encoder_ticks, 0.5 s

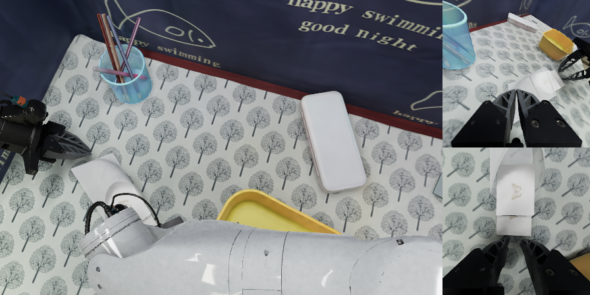R joints -4 -87 -20 -102 147 34 -61, 266 121 33, 9 11 -99, 78 -63 0, 25. L joints 16 -17 12 -75 -60 10 -63, 398 297 57, 11 -72 -69, -84 -44 33, 0. Camera 268 -16 757, 29 9 -95, 27 -96 -1
1997,1057,1822,886,3717,2437,1357,25,2231,1856,2180,1194,1369,2166,1331,0

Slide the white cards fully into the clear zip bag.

1981,1039,1813,928,3683,2473,1392,25,2262,1805,2200,1262,1386,2133,1356,0
